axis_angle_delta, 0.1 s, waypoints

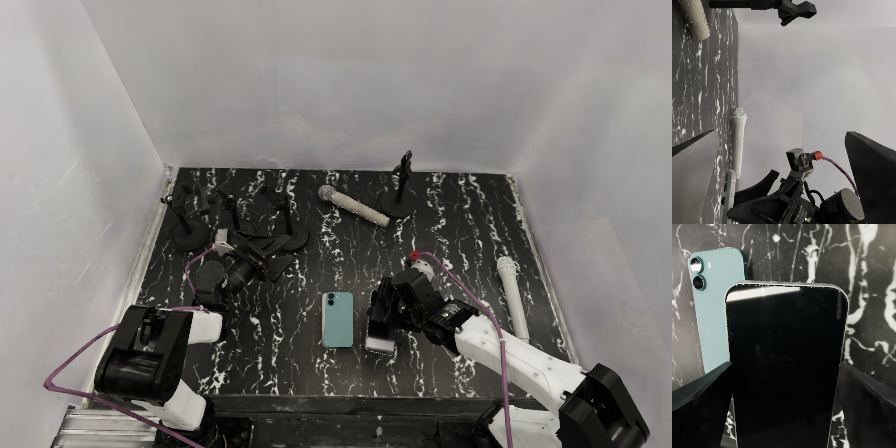R 251 -91 91, 54 29 -79, -8 -92 -39, 71. L 373 148 176, 81 -59 1, 0 0 100, 90. Camera -82 36 943, 57 -1 -82, 1 -100 2

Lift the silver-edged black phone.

right position: 1.1 1.7 3.5; rotation: 0.97 -0.23 -0.07 16.3; gripper: 3.0
left position: -0.3 -0.3 0.0; rotation: 0.37 0.69 -0.62 0.5; gripper: 9.0
